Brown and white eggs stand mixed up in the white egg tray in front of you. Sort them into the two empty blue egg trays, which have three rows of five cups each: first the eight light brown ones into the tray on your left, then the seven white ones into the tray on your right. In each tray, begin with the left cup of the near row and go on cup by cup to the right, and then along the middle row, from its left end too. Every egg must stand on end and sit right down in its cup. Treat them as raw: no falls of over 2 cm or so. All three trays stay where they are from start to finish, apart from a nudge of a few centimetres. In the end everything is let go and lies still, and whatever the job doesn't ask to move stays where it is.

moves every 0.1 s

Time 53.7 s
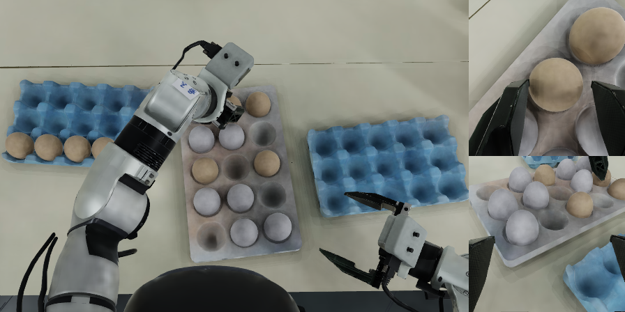C570 R529661283414527544544494590082e563646217 L493674334536586535573497432042e460630283

L499506502
L499503501
L499502501
L500501501500500500484
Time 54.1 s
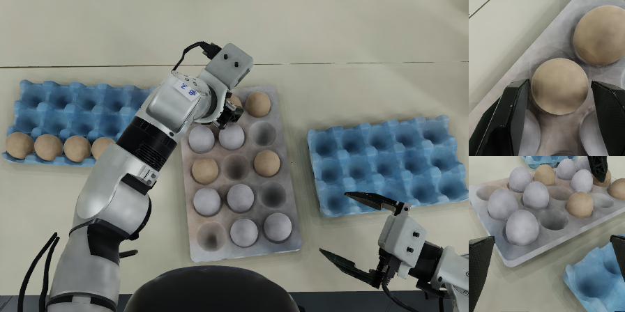C570 R529661283414527544544494590082e563646217 L493675335536586536573497432040e460630283

L499501501500500500484
L500500500500500500489
L500500500500500501489
L500500500500500501489
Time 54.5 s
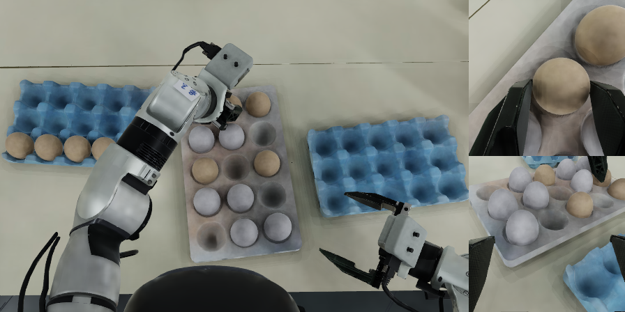C570 R529661283414527544544494590082e563646217 L493675335536586536573498432037e460630283

hold
hold
L500493502
L501486504
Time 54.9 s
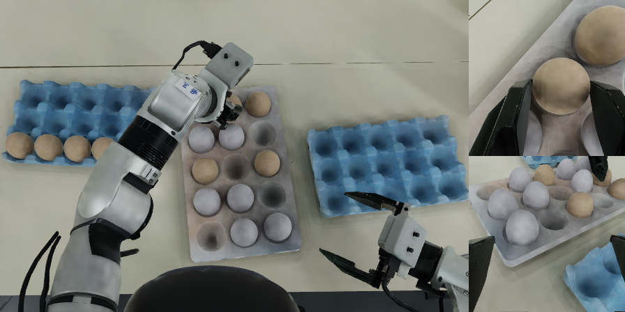C570 R529661283414527544544494590082e563646217 L493674335535587536573498432037e461629283

L501474504
L500467502
L491462496502507497490
L484461490504514494490
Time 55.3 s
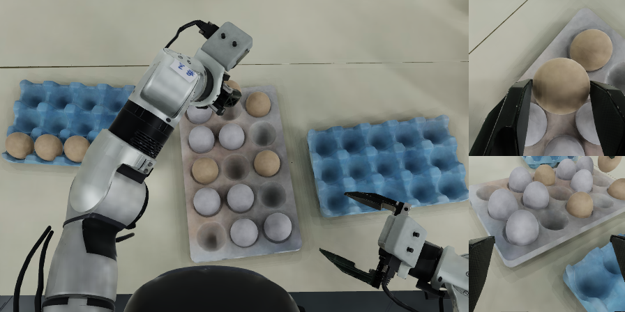C570 R529661283414527544544494590082e563646217 L490663336538585536571498430037e458623283

L468467479506520493490
L462477466504523493490
L453487462503519496490
L457491461501517496490
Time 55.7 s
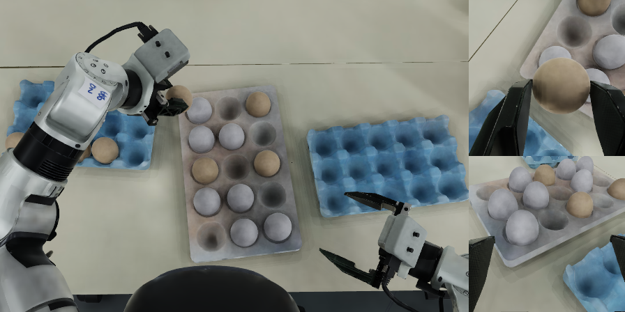C570 R529661283414527544544494590082e563646217 L471656327548582531557498418037e435623277

L455497462500514497490
L450500464501512497490
L464510473501506499490
L478517483501500501490
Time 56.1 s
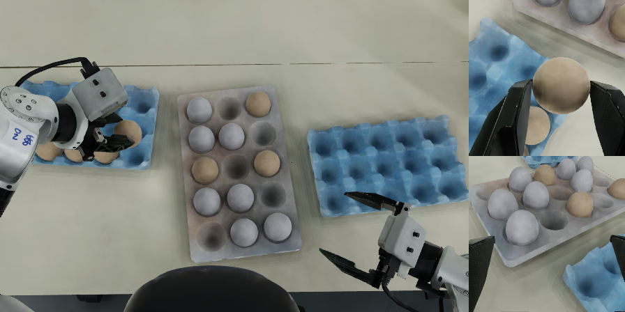C570 R529661283414527544544494590082e563646217 L454659316550583525550496413037e421622264

L494518496499492503490
L495516503498485506490
L499508504498488504490
L498502502499494501490
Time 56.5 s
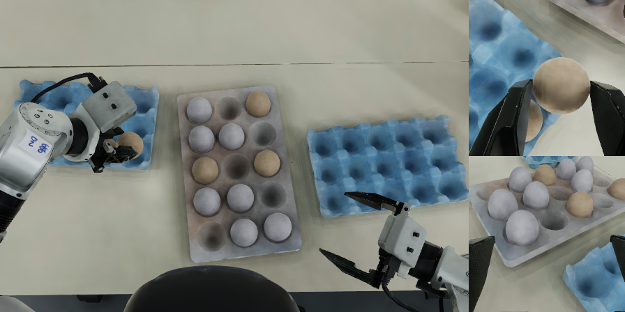C570 R529661283414527544544494590082e563646217 L454666314543587526557497418037e421625264

L498497503
L499496503
L499496503
L499497502
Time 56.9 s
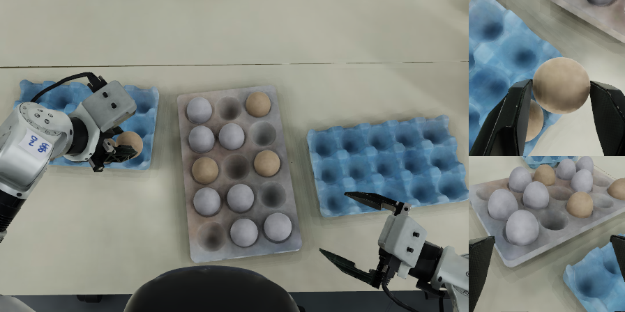C570 R529661283414527544544494590082e563646217 L454666315542587527558497419037e422625264

L499497502
L499498501
hold
hold
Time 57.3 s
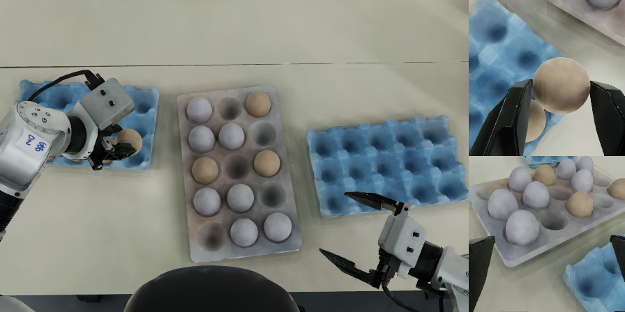C570 R529661283414527544544494590082e563646217 L453665315543586528559497419037e421625264

hold
hold
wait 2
L500506498
L500512497
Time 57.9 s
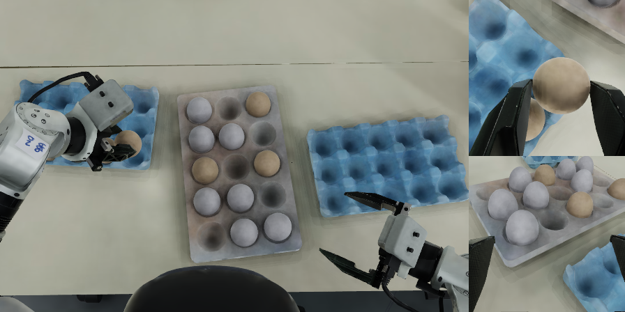C570 R529661283414527544544494590082e563646217 L453667315543586527559496420037e421625264

L501519498
L502521500
L503518502
L502515503
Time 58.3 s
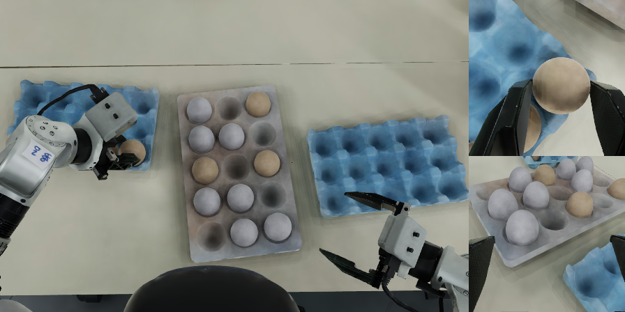C570 R529661283414527544544494590082e563646217 L453673314544586527559495419037e421628263

L500510503
L500507502
L500503501500500501514
L501502500
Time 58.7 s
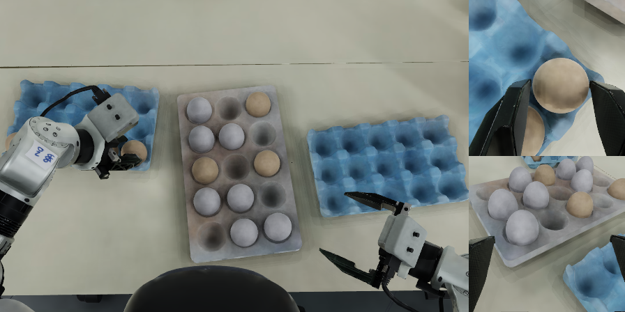C570 R529661283414527544544494590082e563646217 L453675315544586528559496420044e422630263

hold
L501502500500500501492
L501494502500500501491
L501486503500501501494
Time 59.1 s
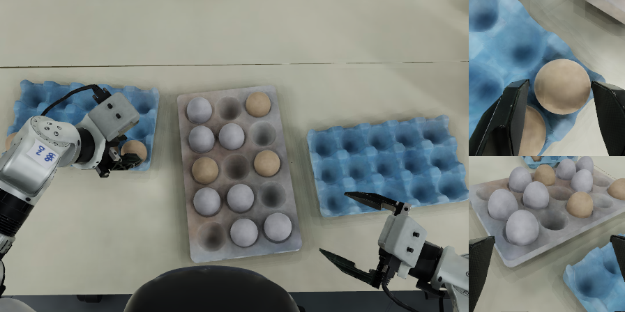C570 R529661283414527544544494590082e563646217 L454674316543586529560497420042e422629264

L501478502
L499475499
L506479497504499494500
L515484495509498486500
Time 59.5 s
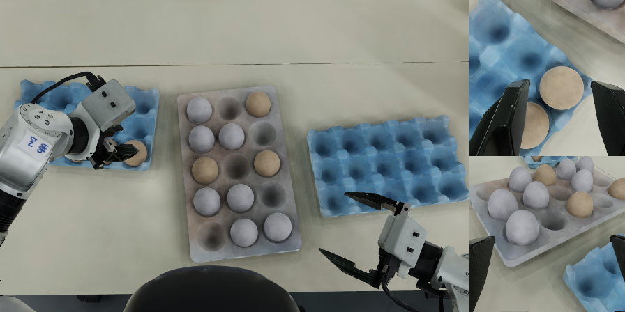C570 R529661283414527544544494590082e563646217 L454667315545584530560497420041e422627264

L540488494514497480500
L558485498517495480500
L571485497515495483500
L569488496511494488500
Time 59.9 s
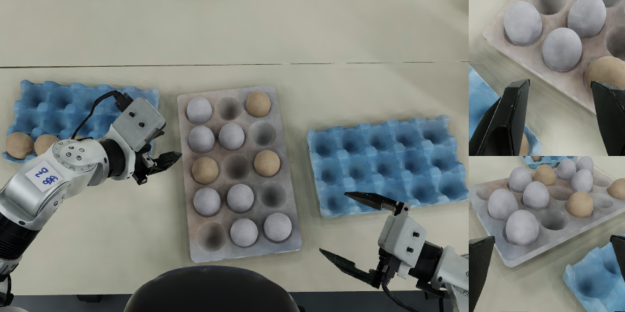C570 R529661283414527544544494590082e563646217 L473666314558567545564496423041e423637261

L566494494508494492500e535541517
L564501491506494493500e543542515
L562504492504493497500
L559508493500492502500
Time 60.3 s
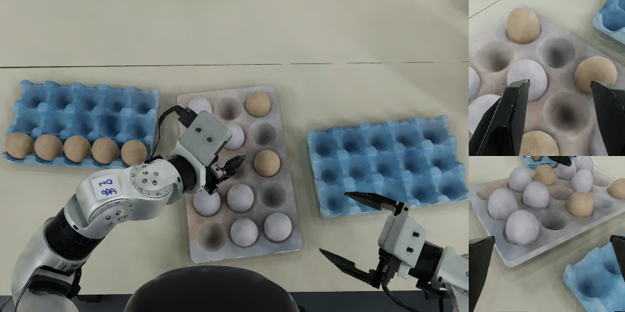C570 R529661283414527544544494590082e563646217 L497665312560558555570496428041e438649267

L546510493494496508500
L529512495489497513500
L511510496491499511500
L506507494494501505500e508494506
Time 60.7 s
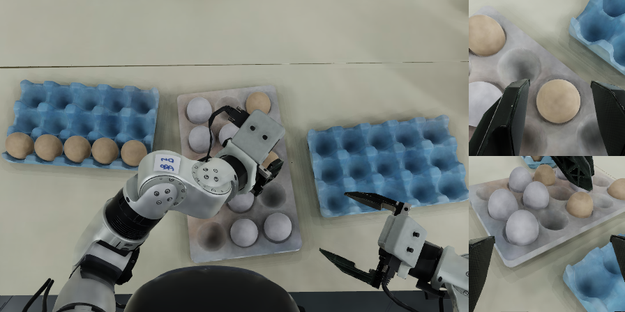C570 R529661283414527544544494590082e563646217 L508667311551568552573498432041e453650273

L500504496e496497502
L503501496
L505500495
L504499496
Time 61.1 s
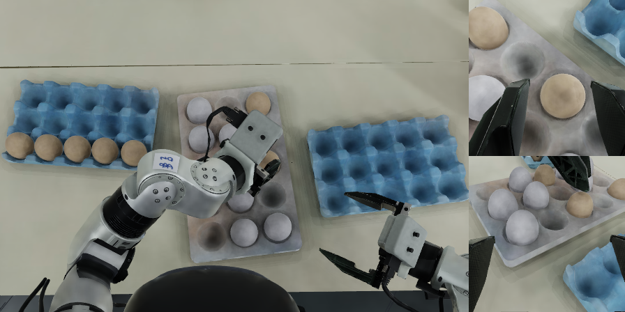C570 R529661283414527544544494590082e563646217 L507668310550569552573498432041e452650273

L504499497
L503499498
L502499498
hold
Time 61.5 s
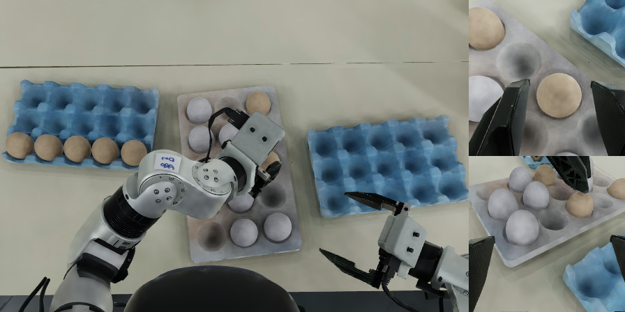C570 R529661283414527544544494590082e563646217 L507668310551569551573498431041e452649273

hold
hold
hold
L500505499
L501510497
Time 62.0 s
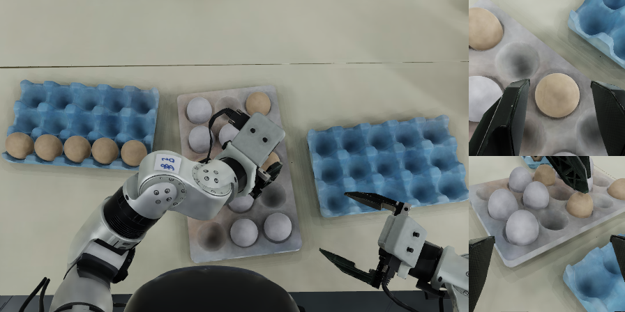C570 R529661283414527544544494590082e563646217 L508668309551569551572497431041e452650273

L500517497
L499521499
L499518502
L500515504
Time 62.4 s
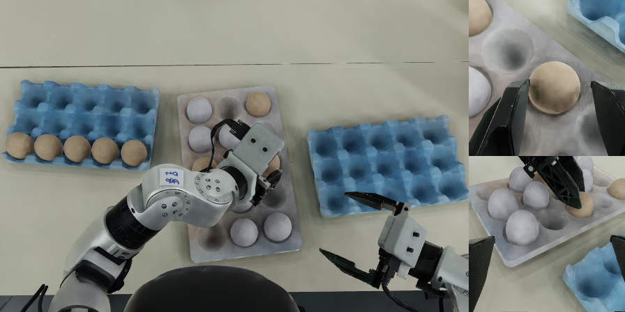C570 R529661283414527544544494590082e563646217 L508674309551569551572497431041e451652271

L500510504
L498508503
L497505502
L497504501
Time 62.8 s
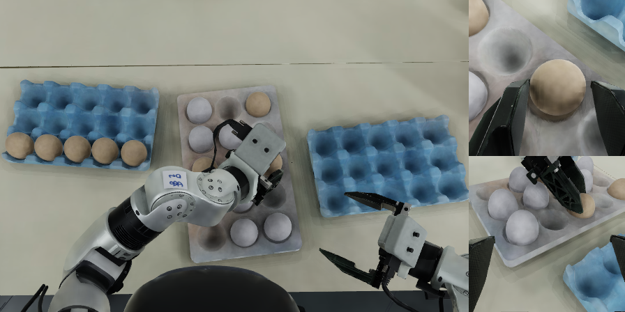C570 R529661283414527544544494590082e563646217 L509676309552569551572497431041e451652270

L497503501499499501485
L498502501499499501485
L499502500499500500489
L499501500500500500490
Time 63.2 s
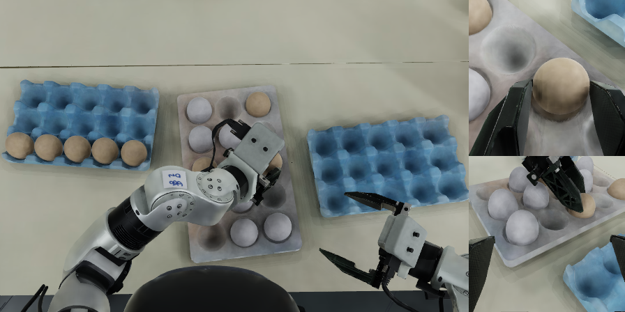C570 R529661283414527544544494590082e563646217 L508676310551569552573497431037e451652270

L499501500500500501490
hold
hold
L501494502
L502487505
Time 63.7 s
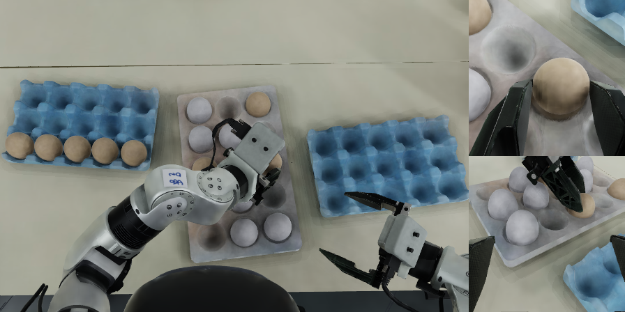C570 R529661283414527544544494590082e563646217 L508676310551569551572498431037e451652271

L501474506
L502462505
L492456503503499494490e491484510
L482455502507498491490e478487504
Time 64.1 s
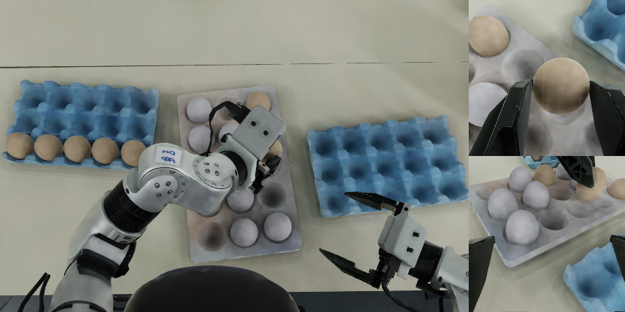C570 R529661283414527544544494590082e563646217 L507666311550570551572499431037e453648275

L460462504510494490490
L447468506510492488490
L433479511510490490490
L433481513511490491490
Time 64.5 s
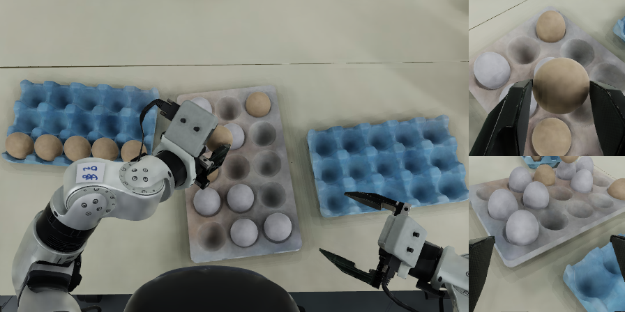C570 R529661283414527544544494590082e563646217 L486660313550560562579497439037e435647266

L431484518510489494490e456489462
L429484520508489496490
L428484521507489497490
L427486521505488497490
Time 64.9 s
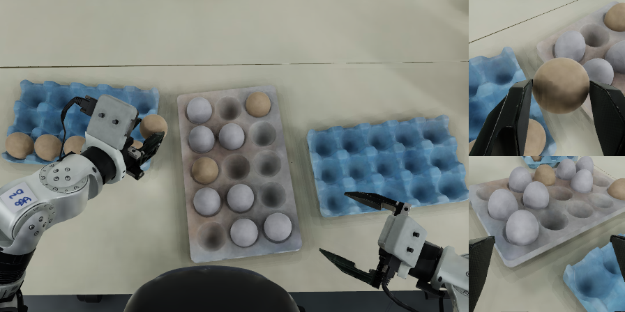C570 R529661283414527544544494590082e563646217 L461659318543557570586496450037e421642254

L424487521505488498490
L423487521505488499490
L421488521505487500490
L421488520505487500490
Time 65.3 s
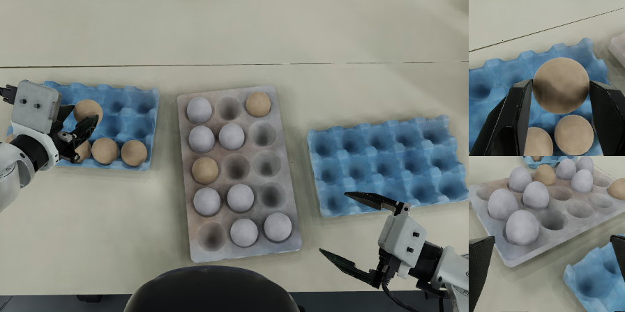C570 R529661283414527544544494590082e563646217 L437658324534555576592495462037e417636250

L419493518502488502490
L419497516498488503490
L436511510493490505490
L452526504489492505490
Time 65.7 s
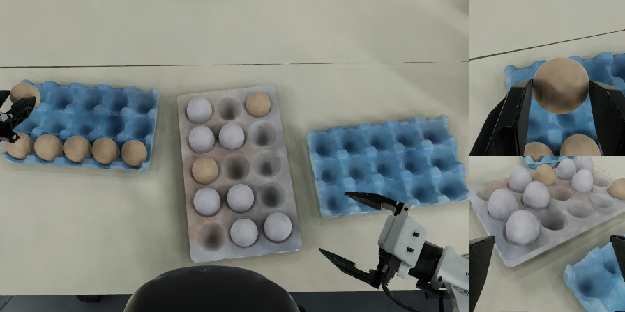C570 R529661283414527544544494590082e563646217 L416658330525557578596495473037e417632254

L473530500487496505490
L484526500487498505490
L490514499492499505490
L492506498496499503490
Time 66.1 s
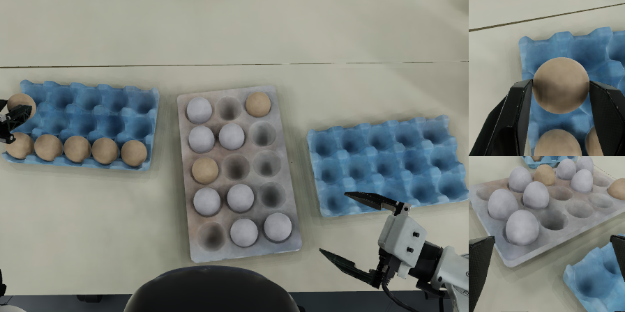C570 R529661283414527544544494590082e563646217 L410667330520569569597496476037e420631261

L495499499
L497496501
L497495502
L497495502
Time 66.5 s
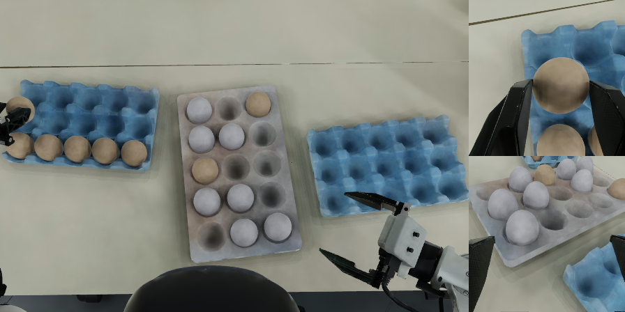C570 R529661283414527544544494590082e563646217 L410667330520570569597496476037e420631261

L498495501
L498496501
L499497501
L499498500
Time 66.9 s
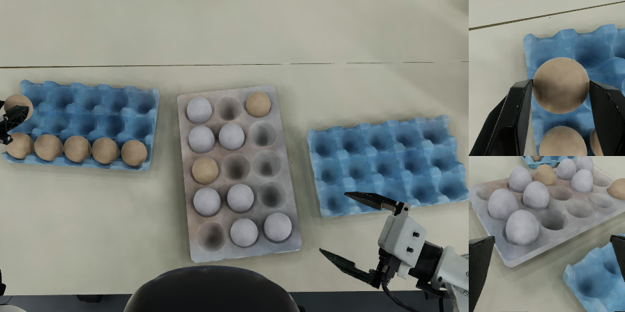C570 R529661283414527544544494590082e563646217 L409667330520569569597496476037e420631261

hold
hold
hold
hold
L499503498
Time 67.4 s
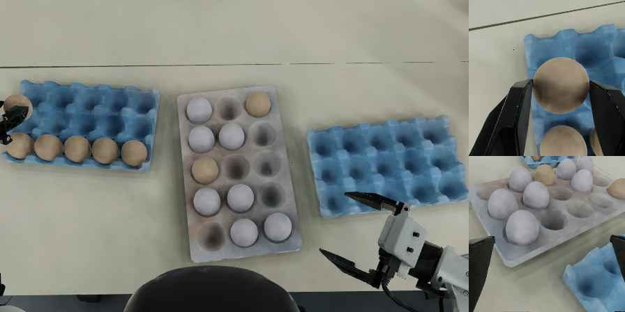C570 R529661283414527544544494590082e563646217 L409667330519569569597497476037e420631260

L499505495
L499510496
L501511498
L501514501
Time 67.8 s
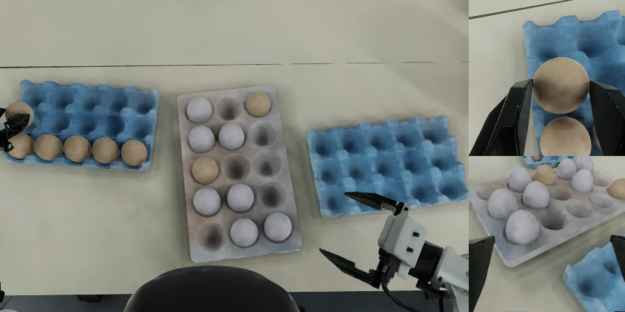C570 R529661283414527544544494590082e563646217 L409669328520570569597497476037e420632259

L501518501
L501516502
L499514501
L498510500
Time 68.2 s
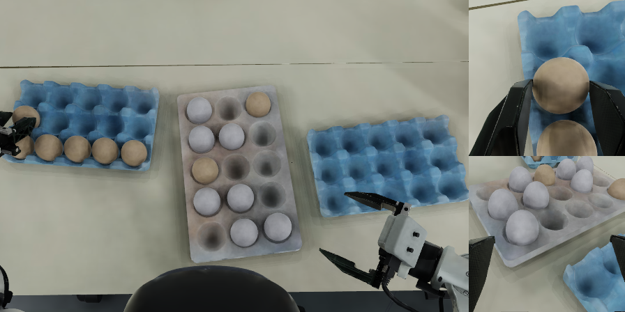C570 R529661283414527544544494590082e563646217 L409675329520569570597496476037e421635260

L499507500
L500503500500501501514
L501502500500501501506
L501502500
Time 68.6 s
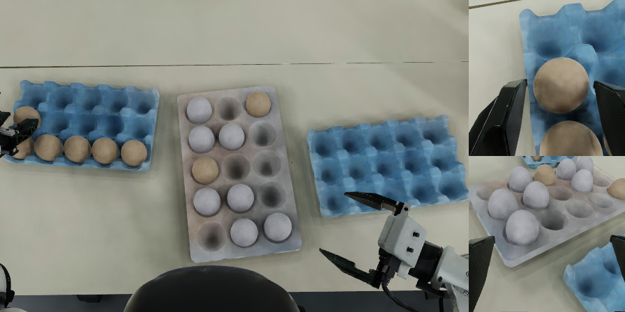C570 R529661283414527544544494590082e563646217 L409675329520568570597496476045e421635260

L501503500
L501495501
L500487502
L499478502
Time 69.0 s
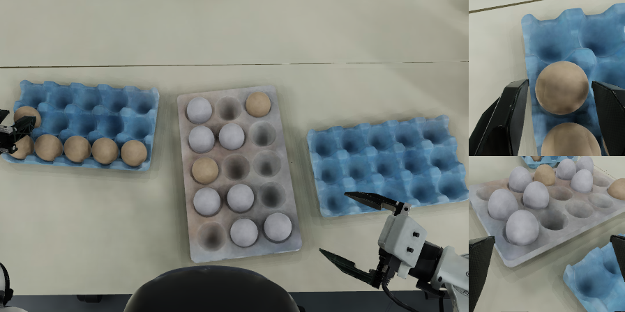C570 R529661283414527544544494590082e563646217 L409673330519569570597497476043e421634260

L500473501
L509474500503504499500
L519477500507509497500
L545480503510513495505
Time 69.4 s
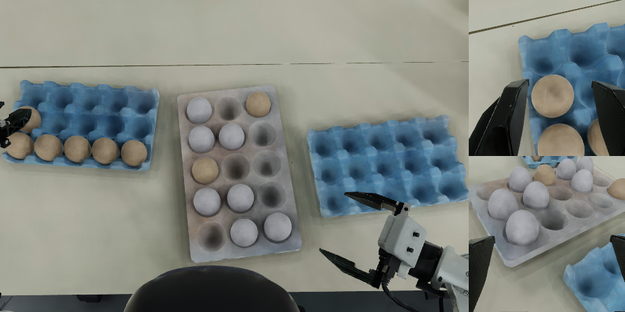C570 R529661283414527544544494590082e563646217 L412666329524567571595497470043e419632258

L563482506511515495505
L576485508510515495500
L577488509509514495500
L577493508505511497500
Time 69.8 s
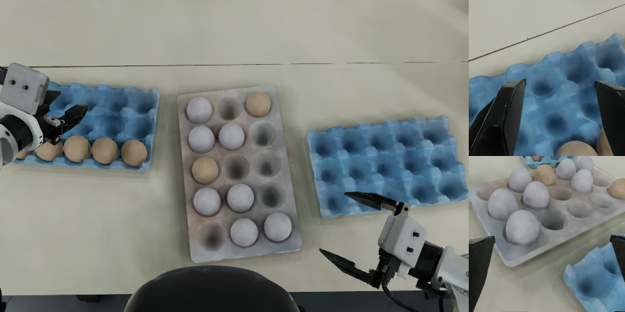C570 R529661283414527544544494590082e563646217 L436663331540558571589496454047e420636257

L574495506501508499500
L574497505499506501500
L573500504497505502500e530515529
L572502503496505502500
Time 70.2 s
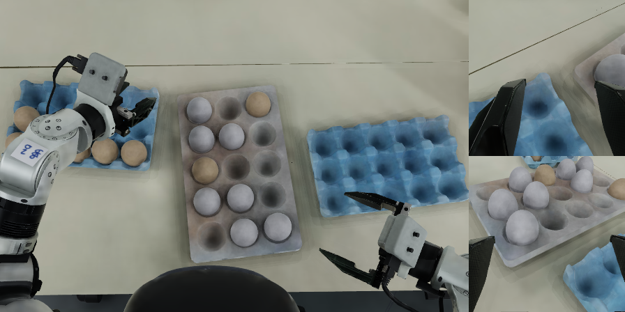C570 R529661283414527544544494590082e563646217 L459662333545558568585496447047e426640264

L569502504496505503500
L566502504497504504500
L567504505497505504500
L566506505494502505500
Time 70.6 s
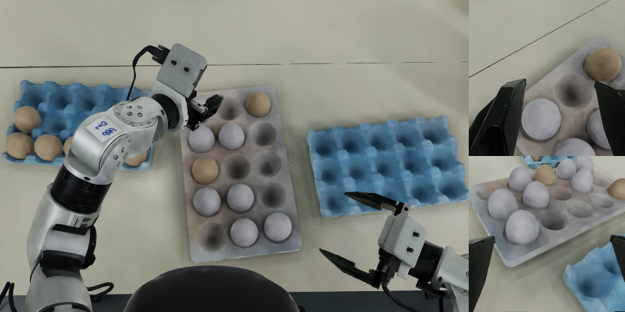C570 R529661283414527544544494590082e563646217 L488661335549561562580496441047e444642275

L566506505492499507500
L549513503489495509500
L530520502489492510500
L511522502488489509500
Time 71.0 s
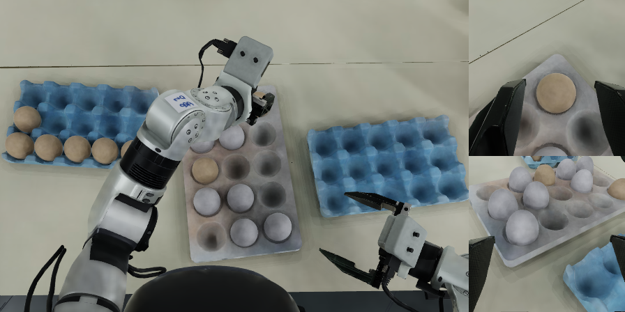C570 R529661283414527544544494590082e563646217 L505665335540572556584496445047e462637281

L505517502489489508500
L500508502493493505500
L500503501497497503500
L502499500
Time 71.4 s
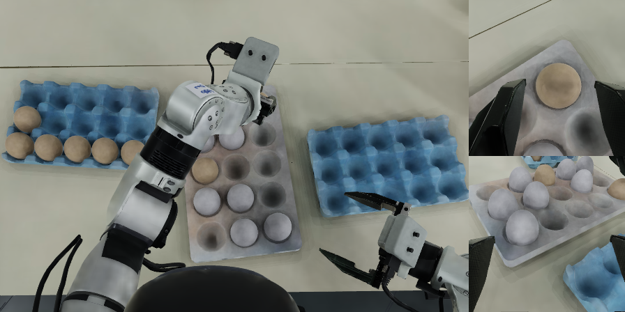C570 R529661283414527544544494590082e563646217 L505669335531579552588496453047e467634282

L504496500
L506495500
L506495500
L505496500
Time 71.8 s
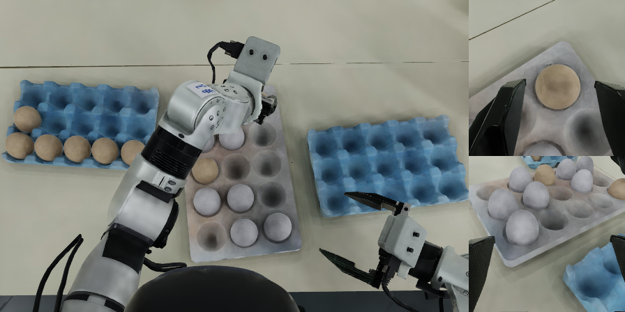C570 R529661283414527544544494590082e563646217 L505668336531579553588497453047e468633282

L503497500
L502498500
hold
hold
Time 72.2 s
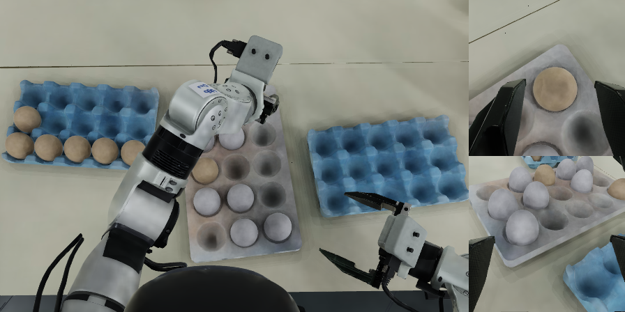C570 R529661283414527544544494590082e563646217 L506668336531579553588497452047e468633282

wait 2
L499505500
L498510499
L498517500
L498520500
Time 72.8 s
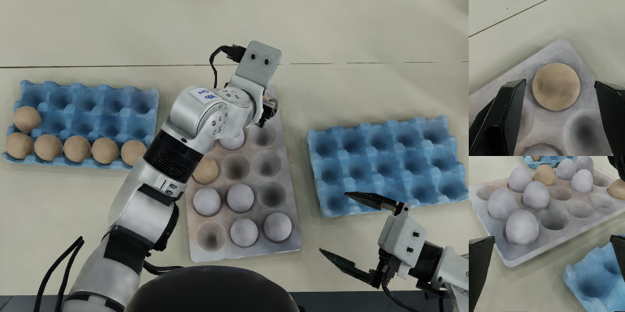C570 R529661283414527544544494590082e563646217 L506670335531579553588498452047e468635281

L498518502
L499516501
L499511501
L499508501
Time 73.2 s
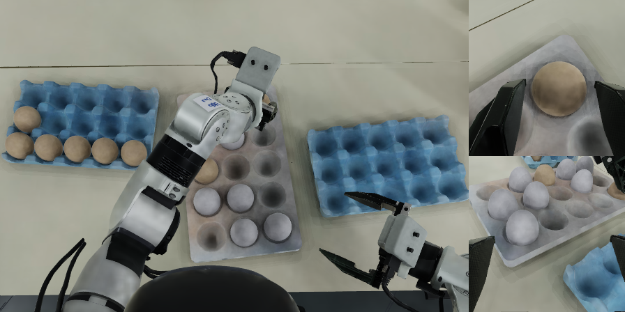C570 R529661283414527544544494590082e563646217 L506675336531578554588498452047e468636280

L499506500
L499504500
L499502500500500500479
L499502500499500500479
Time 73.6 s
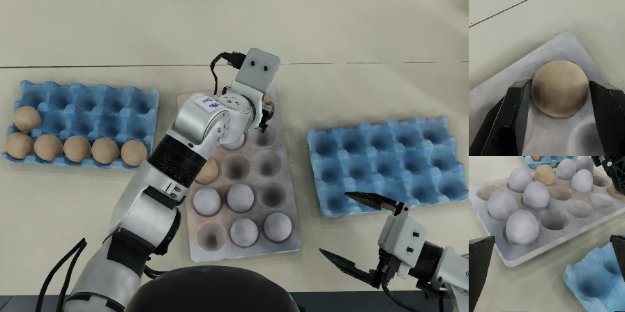C570 R529661283414527544544494590082e563646217 L506676336531579554588498453038e468636280

L499502500500500500488
L498502500500499500489
L498501500500499500489
L499501499499500500489
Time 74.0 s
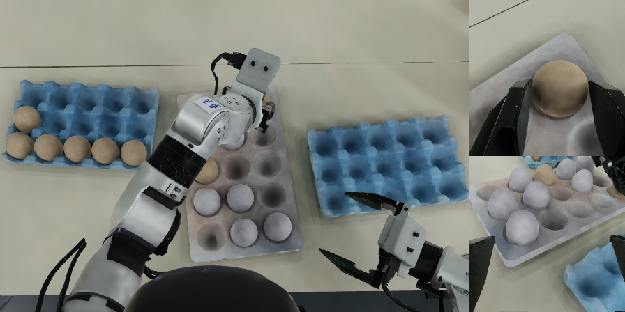C570 R529661283414527544544494590082e563646217 L506676336531578554588497452037e468637280

hold
hold
L500494502
L501487504
L502474504
